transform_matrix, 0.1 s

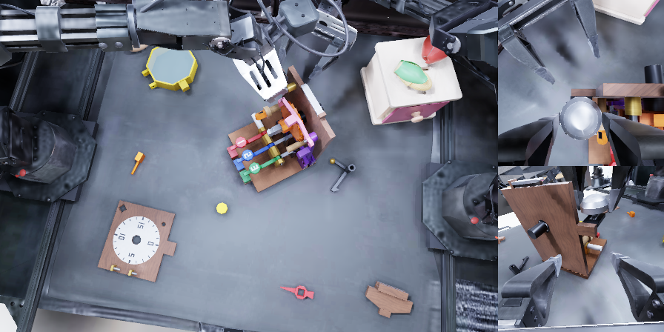R 232 -62 123, -89 42 -17, 44 89 -13, 66. L 180 -11 170, 25 -35 -90, -82 -57 -1, 41. Camera -128 -18 718, 23 4 -97, 13 -99 -1
right matrix: -0.095 0.442 -0.892 0.232 0.193 0.887 0.419 -0.062 0.977 -0.133 -0.170 0.123; gripper: 0.066
left matrix: 0.516 -0.820 0.250 0.180 -0.742 -0.573 -0.348 -0.011 0.428 -0.006 -0.904 0.170; gripper: 0.041

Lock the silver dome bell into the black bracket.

right matrix: -0.095 0.441 -0.893 0.232 0.194 0.888 0.417 -0.063 0.976 -0.134 -0.170 0.123; gripper: 0.067
left matrix: 0.517 -0.820 0.247 0.180 -0.748 -0.573 -0.336 -0.011 0.417 -0.011 -0.909 0.165; gripper: 0.029
